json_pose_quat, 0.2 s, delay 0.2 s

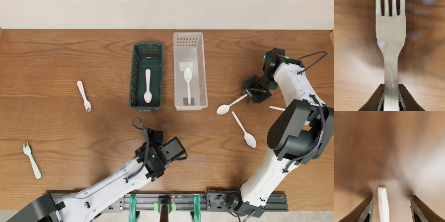R 411 -351 13, -5 8 -100, -85 -52 0, 41. L 170 38 37, 17 3 -99, 1 -100 -3, 16. Camera 147 -6 750, 27 0 -96, 0 -100 0
{"right": {"position": [0.411, -0.351, 0.013], "rotation": [0.025, -0.871, 0.489, 0.040], "gripper": 0.041}, "left": {"position": [0.170, 0.038, 0.037], "rotation": [0.014, -0.996, -0.006, -0.084], "gripper": 0.016}}

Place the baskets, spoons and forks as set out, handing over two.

{"right": {"position": [0.419, -0.345, 0.011], "rotation": [0.031, -0.879, 0.474, 0.035]}, "left": {"position": [0.163, 0.039, 0.011], "rotation": [0.019, -0.997, 0.001, -0.080], "gripper": 0.000}}
